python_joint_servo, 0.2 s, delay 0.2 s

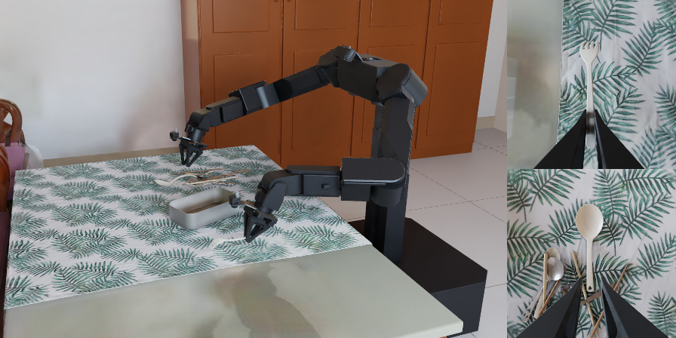R joints -56 43 63 -71 -66 -4 60, 575 -306 66, 38 13 -92, 33 -94 1, 27. L joints 43 -42 -51 81 58 28 -61, 552 317 47, 46 -1 -89, 1 -100 1, 11. Camera 1042 1681 782, -33 -88 -34, -94 35 0
right.servo_j([-0.970, 0.745, 1.096, -1.235, -1.154, -0.066, 1.052])
right.gripper.move(0.027)
left.servo_j([0.754, -0.727, -0.882, 1.410, 1.017, 0.494, -1.064])
left.gripper.move(0.011)

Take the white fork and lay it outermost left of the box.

right.servo_j([-0.950, 0.688, 1.113, -1.134, -1.136, -0.028, 0.991])
left.servo_j([0.753, -0.688, -0.951, 1.384, 0.912, 0.533, -1.049])
left.gripper.move(0.000)
